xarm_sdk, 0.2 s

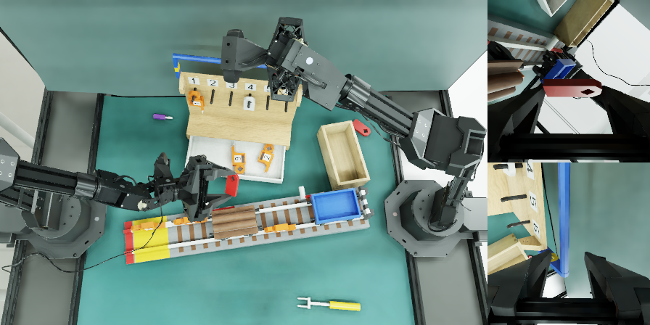R 263 -72 342, 51 -6 -86, 86 -10 51, 34. L 52 47 165, 26 -87 -42, 68 -14 72, 57. Camera -198 26 1035, 33 -2 -94, -1 -100 1
right.set_servo_cartesian([262.9, -72.3, 342.2, 149.4, 0.2, 83.5])
right.set_gripper_position(412)
left.set_servo_cartesian([52.4, 46.9, 164.7, 120.4, 33.5, 34.8])
left.set_gripper_position(701)

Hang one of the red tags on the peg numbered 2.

right.set_servo_cartesian([262.9, -72.5, 342.5, 149.4, 0.2, 83.4])
right.set_gripper_position(416)
left.set_servo_cartesian([87.2, 61.2, 164.4, 115.4, 28.2, 37.1])
left.set_gripper_position(199)
